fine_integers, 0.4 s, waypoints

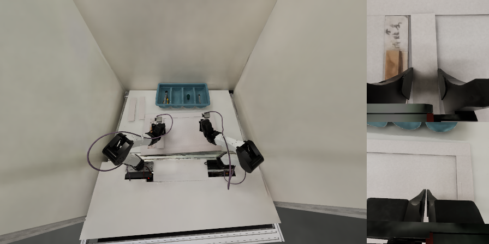R 309 -186 101, 87 4 -49, 5 -100 1, 3. L 297 171 45, 80 4 -60, 4 -100 -1, 53. Camera -181 -1 968, 51 -3 -86, -3 -100 1
30909,-18561,10099,-26899,-751,-15778,335,29657,17135,4461,-27811,-446,-14000,5330

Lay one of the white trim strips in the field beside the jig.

30916,-18561,10111,-26886,-749,-15773,295,29742,16918,3592,-28310,-3,-13260,1197
